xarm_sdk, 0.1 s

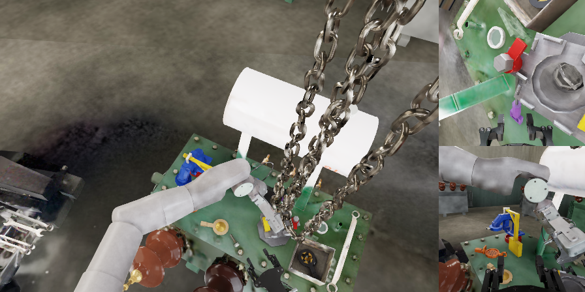R 359 -22 191, 59 80 6, 80 -60 9, 46. L 602 -18 72, 31 -53 -79, -68 46 -58, 33. Camera 149 0 1107, 47 22 -86, 43 -90 0
right.set_servo_cartesian([359.5, -21.9, 191.1, 56.5, -84.1, 176.9])
right.set_gripper_position(559)
left.set_servo_cartesian([602.5, -17.9, 72.3, -143.8, -12.5, -132.9])
left.set_gripper_position(400)

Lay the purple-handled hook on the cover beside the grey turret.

right.set_gripper_position(555)
left.set_servo_cartesian([603.1, -17.1, 64.7, -143.8, -11.8, -132.2])
left.set_gripper_position(413)
